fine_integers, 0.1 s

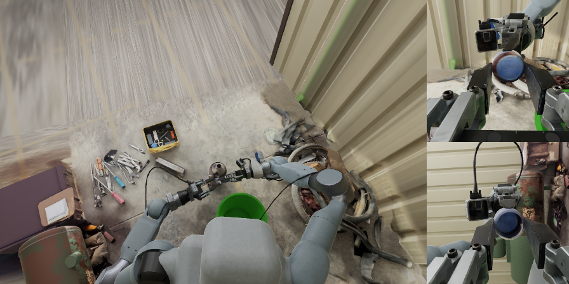R 374 43 387, -34 94 0, 0 0 -100, 32. L 366 58 387, 50 -86 0, -86 -50 1, 32. Camera 20 58 1591, 42 2 -91, 8 -100 1
37423,4344,38748,-15574,-2693,2704,3161,36589,5754,38670,15889,-9055,15829,3162

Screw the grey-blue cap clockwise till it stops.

37347,4342,38633,-15599,-2702,2719,5642,36550,5644,38876,15894,-9042,15867,0
